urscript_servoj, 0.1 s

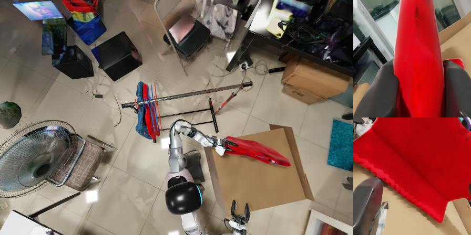R joints -15 -55 18 28 47 -53 67, 293 -166 205, 40 92 -4, 71 -28 64, 55. L joints -38 88 -62 -24 -45 -14 21, 344 135 228, 88 -47 1, -40 -76 -50, 22. Camera 18 209 1222, 4 18 -98, 97 -23 0
servoj([-0.2631, -0.9633, 0.3221, 0.4809, 0.8223, -0.9221, 1.1631]) # right
rq_move(68) # right
servoj([-0.6713, 1.5338, -1.0801, -0.4190, -0.7777, -0.2467, 0.3661]) # left
rq_move(181) # left

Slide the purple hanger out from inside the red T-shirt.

servoj([-0.1470, -1.0024, 0.2863, 0.4453, 1.0635, -0.8269, 1.2705]) # right
rq_move(57) # right
servoj([-0.6932, 1.5350, -1.0162, -0.2707, -1.0632, -0.3284, 0.1926]) # left
rq_move(255) # left
